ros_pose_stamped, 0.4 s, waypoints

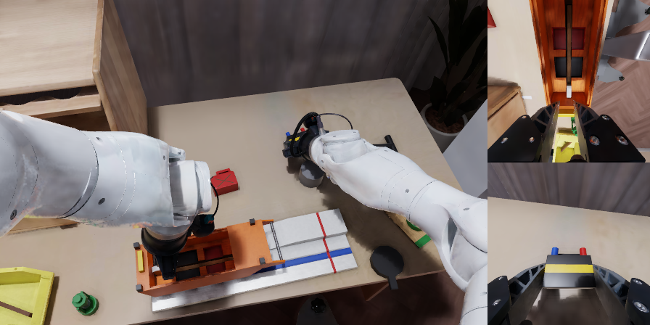R 640 -241 27, 70 15 -70, 21 -98 0, 62. L 339 117 132, -2 25 -97, -100 -8 0, 21. Camera 88 -12 817, 54 -8 -84, -14 -99 0
right_pose: {position: {x: 0.6405, y: -0.2407, z: 0.0271}, orientation: {x: -0.917, y: -0.099, z: -0.385, w: 0.042}}
right_gripper: {position: 0.0622}
left_pose: {position: {x: 0.3392, y: 0.1172, z: 0.1317}, orientation: {x: -0.729, y: 0.673, z: 0.093, w: 0.084}}
left_gripper: {position: 0.0206}

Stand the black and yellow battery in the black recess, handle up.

right_pose: {position: {x: 0.6406, y: -0.2407, z: 0.0338}, orientation: {x: -0.917, y: -0.099, z: -0.384, w: 0.042}}
right_gripper: {position: 0.0213}
left_pose: {position: {x: 0.3407, y: 0.1147, z: 0.1362}, orientation: {x: -0.716, y: 0.687, z: 0.086, w: 0.086}}
left_gripper: {position: 0.0609}
